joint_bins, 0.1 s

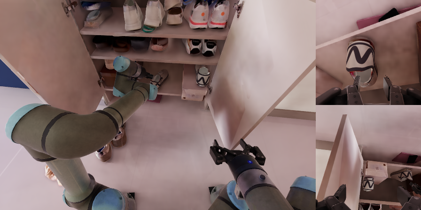R joints 129 -164 136 -112 -130 25, 149 -198 246, 85 -12 -51, 10 99 -6, 88. L joints 68 -75 100 -158 -99 10, 697 87 120, 56 -39 -73, 57 82 0, 44. Camera -66 53 746, 63 -1 -78, -6 -100 -3

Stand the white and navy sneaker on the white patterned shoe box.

128 128 128 128 128 128 255 128 131 127 126 128 128 126
